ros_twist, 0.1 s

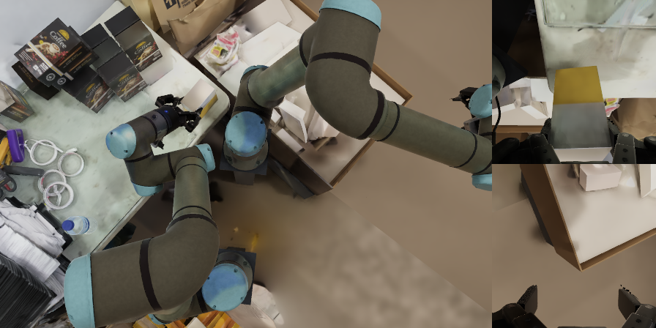R -613 -359 186, 13 -35 -93, 51 -78 36, 88. L 182 -299 131, -36 -62 -70, 86 -52 2, 58. Camera -33 43 1172, 2 -17 -99, -99 -13 0

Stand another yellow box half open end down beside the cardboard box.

right_twist: {linear: {x: 0.000, y: 0.000, z: 0.000}, angular: {x: 0.00, y: 0.00, z: 0.00}}
right_gripper: {position: 0.088}
left_twist: {linear: {x: 0.002, y: -0.007, z: 0.008}, angular: {x: -0.01, y: -0.06, z: -0.03}}
left_gripper: {position: 0.058}
